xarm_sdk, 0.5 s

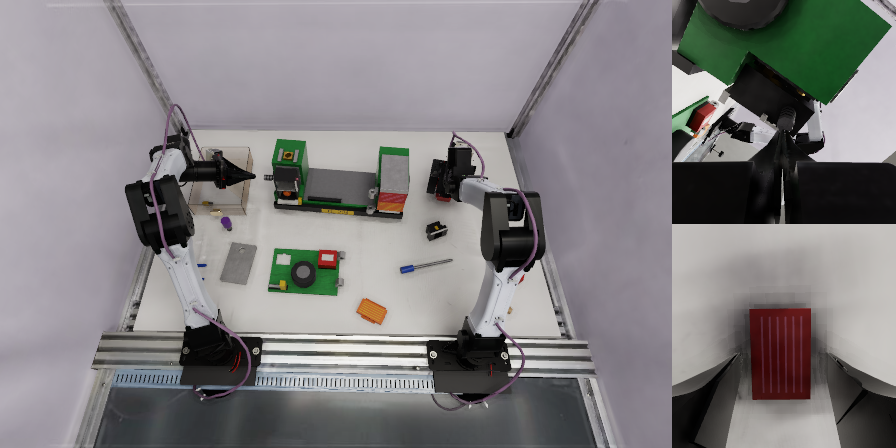R 492 -310 26, 67 -13 -73, -19 -98 0, 70. L 450 268 143, 31 -88 -35, 56 -13 82, 0. Camera -173 12 956, 50 1 -87, 2 -100 -1
right.set_servo_cartesian([491.9, -310.4, 26.1, 179.7, -43.4, -10.7])
right.set_gripper_position(664)
left.set_servo_cartesian([449.7, 267.6, 143.0, 113.2, 27.1, 30.4])
left.set_gripper_position(0)

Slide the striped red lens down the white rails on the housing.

right.set_servo_cartesian([498.4, -310.4, 31.4, 180.1, -44.7, -10.6])
right.set_gripper_position(660)
left.set_servo_cartesian([449.8, 267.7, 143.0, 113.3, 27.0, 30.3])
